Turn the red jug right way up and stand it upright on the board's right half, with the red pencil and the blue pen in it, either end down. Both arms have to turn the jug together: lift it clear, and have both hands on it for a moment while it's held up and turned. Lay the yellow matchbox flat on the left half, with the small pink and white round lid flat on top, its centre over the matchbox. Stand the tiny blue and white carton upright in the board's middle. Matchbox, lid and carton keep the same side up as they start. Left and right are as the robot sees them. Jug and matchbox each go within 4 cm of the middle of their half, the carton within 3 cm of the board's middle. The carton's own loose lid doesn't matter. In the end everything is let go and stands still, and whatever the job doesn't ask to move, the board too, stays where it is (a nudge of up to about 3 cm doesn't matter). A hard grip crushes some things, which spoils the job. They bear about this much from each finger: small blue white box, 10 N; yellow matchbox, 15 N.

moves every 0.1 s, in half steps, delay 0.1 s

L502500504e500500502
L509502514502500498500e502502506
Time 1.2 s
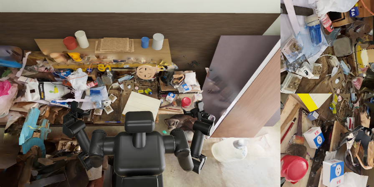C561 R610796379466559574591502541107e594784267 L395791376528557577593503464107e427790274

L519506531504500496500e503502512
L530508548506502492500e505504520
L541510562508502490500e507504528
L550510575511500489500e508506532
L564510583511502487500e510506539
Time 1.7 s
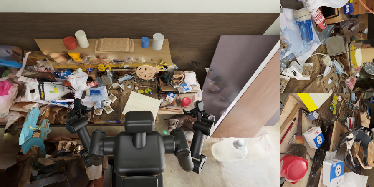C561 R610796379466559574591502541107e594784267 L400793385530552580593501464107e427791277

L576510590509502486500e512504545
L588508594509502484500e514504549
L601508597507502482500e516502551
L609508595505502484500e515500553
L620508592505502486500e517498555
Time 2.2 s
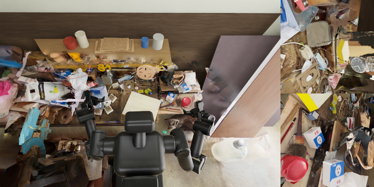C561 R610796379466559574591502541107e594784267 L422796411536540584593491464107e430792289

L628508588501502486500e517496557
L636508581497502488500e517494559
L639508571496502490500e519490559
L641514559494502494500e519488557
L640518547490500498500e519486557
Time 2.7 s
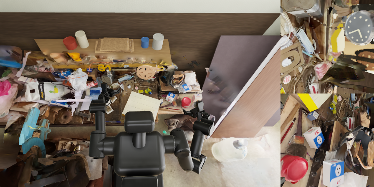C561 R610796379466559574591502541107e594784267 L455799431540537584592480465107e435790303

L636518535488502501500e519484555
L629524522488502505500e519482553
L617526514488500507500e518480551
L606530503485500511500e518480547
L590532498487500515500e516478545
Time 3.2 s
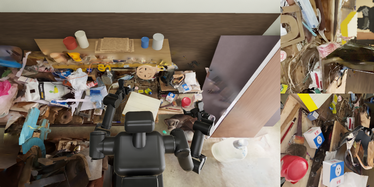C561 R610796379466559574591502541107e594784267 L486806438536549579593480470107e439786316

L576532492489500517500e514480541
L563532489489500519500e514480537
L551530486489500519500e514480535
L539526486491498520500e513482529
L527524487493498518500e509484524
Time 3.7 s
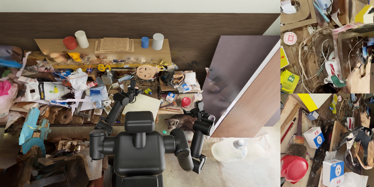C561 R610796379466559574591502541107e594784267 L502816435526562574596492473107e442781325

L521520487495498516500e507486520
L510516490497498514500e505490516
L508512494498500510500e505492512
L504506496498500506500e504494508
Le502498504
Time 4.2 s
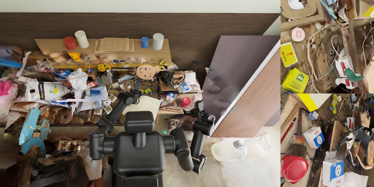C561 R610796379466559574591502541107e594784267 L505820432517568572597503475107e444778330

hold
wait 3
L506510504496502500495
L512518509494504500495
L513520511492504500490
L513520513492504500490e500472532
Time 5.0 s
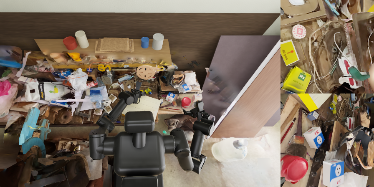C561 R610796379466559574591502541107e594784267 L507823433517571569596502473102e445777332

L511520515492506500490e498470534
L499520520494504504490
L501518516494502502490
L509518512496502500490
L505516514498500500490e507476522
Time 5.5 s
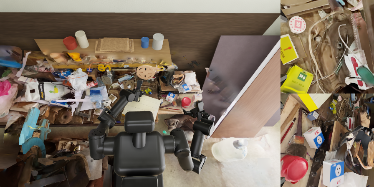C561 R610796379466559574591502541107e594784267 L509829435520575563595500470086e447771338

L505516512498500502490e505474522
L493512516500500504491
L499508512500500500494
L504506506500500500490
L504502502500500500490
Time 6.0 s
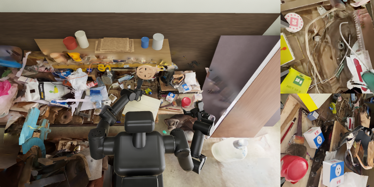C561 R610796379466559574591502541107e594784267 L510832438519576562595500470072e450767341

L502498502500500500490
L502498500500500500492e492492506
L502498500500500500490e492494506
L492500506502500502490
L496502502500500500495
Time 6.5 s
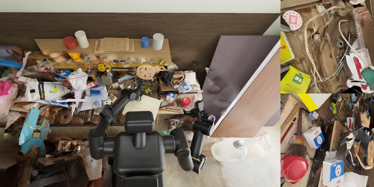C561 R610796379466559574591502541107e594784267 L511833438519576562595500470061e450766342

L500502498500500498495
L500502498500500500495
L500500498500500500505
hold
L500490496506500498500
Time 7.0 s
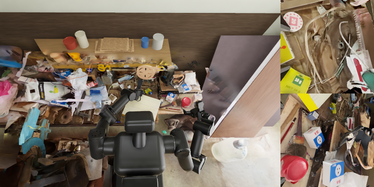C561 R610796379466559574591502541107e594784267 L510833438519576562595500470060e449767342

L498480494510500496500
L496480490510500496500
L496478492510500496500
L496476494506500496500e468500496
L494476496504500496500e470496501
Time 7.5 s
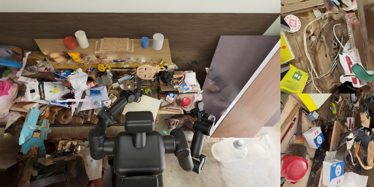C561 R610796379466559574591502541107e594784267 L510828437521571567595500470060e444769339

L492470500506500500500
L496472498506500498500
L498474496
L494476496
L494472496498498500500
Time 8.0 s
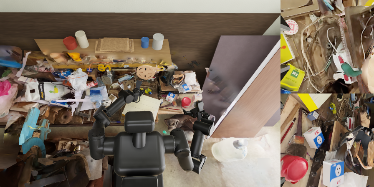C561 R610796379466559574591502541107e594784267 L509822436522568570595500470060e439769339

L494472496496500502500e483480513
L496470498e483476517
L492468502498500504500
L496480502
L500488504
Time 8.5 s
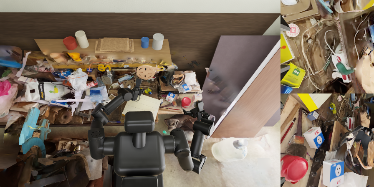C561 R610796379466559574591502541107e594784267 L508815434521571567595500470061e435766341

L502496500
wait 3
L500496494500504500500e490500498
L491490478500514500500e464496494
L478486453500524500500e430488489
L466488426498532504500e407480481
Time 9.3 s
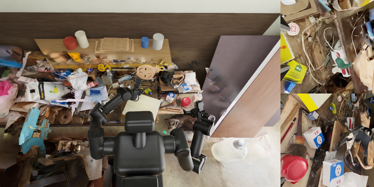C561 R610796379466559574591502541107e594784267 L508813431526571565593499463061e431764341

L459494398496538506500e397474473
L456498378492540508500e397470467
L454506372488536507500e410466466
L461506390488528505500e427470468
L471506429492518506500e455480478
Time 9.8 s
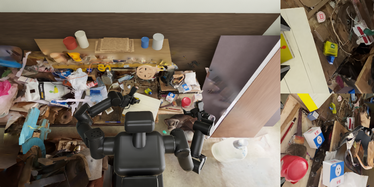C561 R610796379466559574591502541107e594784267 L499812402543577548576498435061e408758334

L487502471498508504500e482492491
L496500494
hold
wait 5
R500500500500500500495 L500508500
R500500500500500500495 L500518500
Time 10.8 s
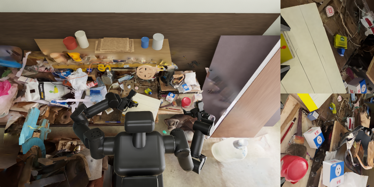C561 R610796379466559574591502541107e594784267 L496812396544579544572498431061e404756332

R500500500500500500490 L500524498
R500500500500500500490 L500524498
R500500500500500500490 L502518498
R500500500500500500490 L502514498
R500500500500500500490 L502512498
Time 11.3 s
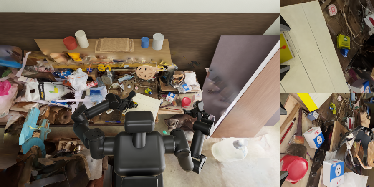C561 R610796379466559574591502541092e594783267 L496817396543579544572499431061e404757331

R500500500500500500490e510494494 L502512500
R500500500500500500490e510492492 L502508500498500498518
R502502498500500500490 L502506498498500498518
R500500500500500500490 L500496500500498500513
R500500500500500500490 L498490498
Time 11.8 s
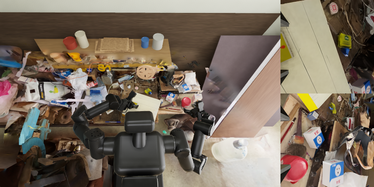C561 R610796379466558574591502541076e595783266 L496818396544579543572498431076e404758331

R500500500500500500490 L498486498
R500500500500500500490 L496486502
R500500500500500500490 L496488502
R500500500500500500490 L498488502
R500500500500500500490 L498488500
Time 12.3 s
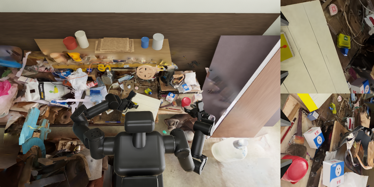C561 R610796379466558574591502541061e595783266 L496816395544579543572498431077e403757331

R500500500500500500490 L498488502
R500500500500500500490 L498490502
R500500500500500500494 L498490502
Re508494494 L498492502
Re510494494 L498492502500500500528
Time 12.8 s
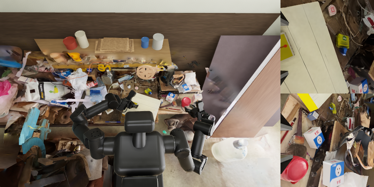C561 R610796379466558574591502541045e595783266 L496814395544579543572498431077e403756331

L498490500500500500528
L498488502502498500519
L498490502502498500505
L498490500
L496490500
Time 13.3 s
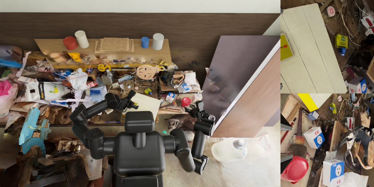C561 R610796379466559573591502541045e596782265 L495812394544579544572498431106e402756331

L498490502
L498494502
L500496502
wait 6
L496498500e496502496
L486492499498496494500e489508481
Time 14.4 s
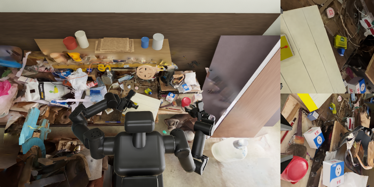C561 R610796379466558574591502541045e597782265 L495810394544579544573498431106e401755330

L470486497499492488500e476514463
L448482495501488488500e465516444
L430478493501486488500e457514430
L414476490502486490500e454510422
L403476487504486494500e452500416
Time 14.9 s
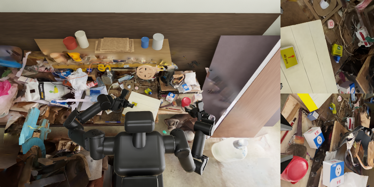C561 R610796379466558574591502541045e597782265 L484803394547573549578492437106e394757319

L399476483504486498500e454490418
L403476479506488504500e458482424
L415478478506492508500e463476434
L431480477506496508500e471474447
L449484481506498508500e478476459
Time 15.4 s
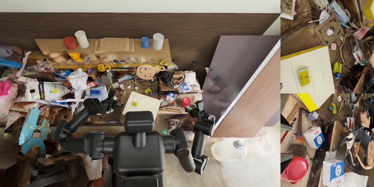C561 R610796379466558574591502541045e597782265 L461795391541570558583497445106e384754302

L471494485e487484475
L488502491e494494490
L496504496
hold
hold
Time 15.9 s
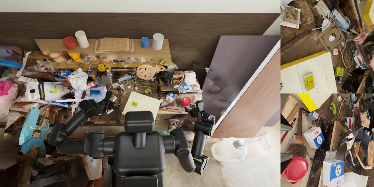C561 R610796379466558574591502541045e596782265 L456794389539571559584500445106e381752297

hold
R496502506e500502504
R481508519502496504500e497506512
R460518536503492512500e495510526
R439526555505490516500e492516538
R418530570507486520500e487518551
R396532581509482524500e485520561
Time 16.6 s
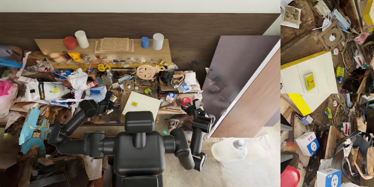C561 R601801387457553573588508546045e595784271 L456794389539571559584500445106e381751296

R377530590509482526500e483518571
R359528595509480526500e480516581
R343522594509478524500e478512589
R333518590507476524500e475508593
R330514584505478522500e473500597
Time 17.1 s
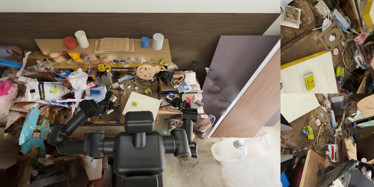C561 R571808408437537568577521560045e592788287 L456794389539571559584500445106e381751296

R332512578503480518500e473494597
R337512566503480514500e473488595
R349512559504484508500e473482593
R367516550502486502500e476476587
R388518545502488498500e476470583
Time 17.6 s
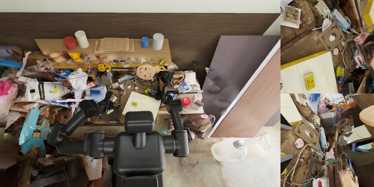C561 R530812427422524558563530572045e585786310 L456794389539571559584500445106e381751296

R412520544502494494500e478468577
R434522541502496490500e479466569
R454520538503498488500e481466561
R472516539503502488500e483468553
R486512535505502488500e486470545
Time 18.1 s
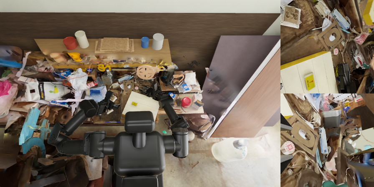C561 R510819438422528556562525575045e580778329 L456794389539571559584500445106e381751296

R494508532505502488500e488474535
R499506524502502490500e491480526
R497500514e493488516
R498498506e496494508
R496498502
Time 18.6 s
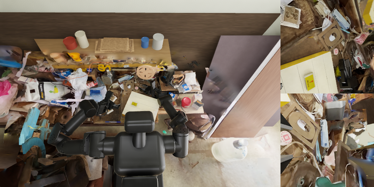C561 R510821444425532558565519574045e578773336 L456794389539571559584500445106e381751296

R496498500
R496498500
hold
hold
hold
hold
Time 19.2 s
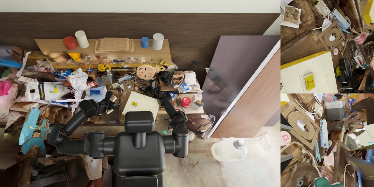C561 R509821444425532558565519574045e577773336 L456794389539571559584500445106e381751296

hold
R492504504502502502500
R484510507502504502500
R478514505498504498500
R478512507496502494500
R478512507494500494500
R480514507494500494500
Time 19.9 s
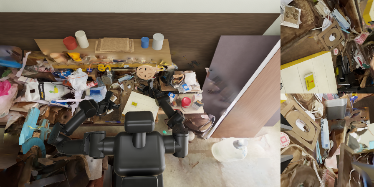C561 R505824445426534559566519572045e573772338 L456794389539571559584500445106e381751296

R482516507492500490500
R482518505491500488500
R486518503491498488500
R494518504489498487500
R500516508490498490500
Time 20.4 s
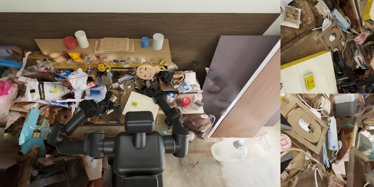C561 R501829446430545555568519571045e567769342 L456794389539571559584500445106e381751296

R498510510494498492500
R499508512e477474523
R497504512e473474521
R504504510500498496493
R500500504500500500493
